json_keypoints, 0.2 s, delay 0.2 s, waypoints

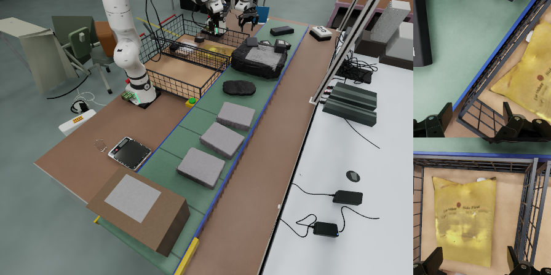R 210 65 274, 1 19 -98, 17 -97 -18, 88. L 353 288 223, -1 4 -100, -78 -63 -2, 73. Camera 879 -1129 872, -32 51 -80, 85 52 -1
{"right": {"points": [208.4, 42.4, 391.7, 200.5, 116.9, 283.5, 218.5, 12.4, 264.0]}, "left": {"points": [353.9, 283.6, 343.2, 317.1, 259.3, 222.4, 388.9, 317.6, 224.2]}}

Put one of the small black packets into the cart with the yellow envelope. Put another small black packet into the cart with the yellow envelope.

{"right": {"points": [320.5, 49.3, 415.0, 336.2, 118.5, 304.2, 299.5, 18.4, 288.9]}, "left": {"points": [475.6, 312.1, 343.2, 443.2, 280.7, 222.9, 506.0, 348.3, 223.7]}}
